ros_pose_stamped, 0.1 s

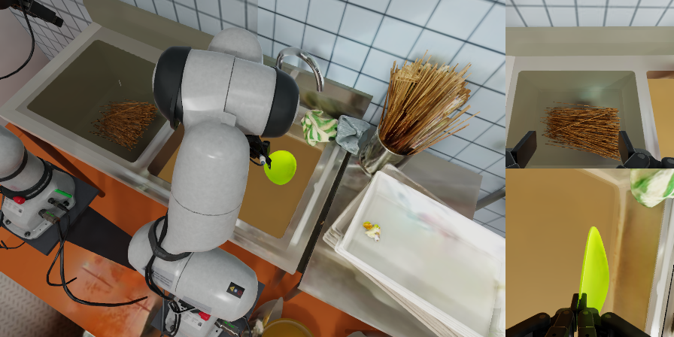R 439 -253 254, 1 -67 -74, 8 -73 67, 4. L 348 360 651, 48 -2 -88, -1 -100 2, 90. Camera -29 -447 1208, 39 21 -90, 47 -88 0
right_pose: {position: {x: 0.4393, y: -0.2528, z: 0.2536}, orientation: {x: 0.931, y: 0.041, z: -0.010, w: 0.362}}
right_gripper: {position: 0.0037}
left_pose: {position: {x: 0.3483, y: 0.3604, z: 0.6514}, orientation: {x: 0.969, y: -0.001, z: 0.247, w: 0.009}}
left_gripper: {position: 0.0896}

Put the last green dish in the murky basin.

right_pose: {position: {x: 0.4518, y: -0.2402, z: 0.2044}, orientation: {x: 0.931, y: 0.045, z: 0.012, w: 0.361}}
right_gripper: {position: 0.0000}
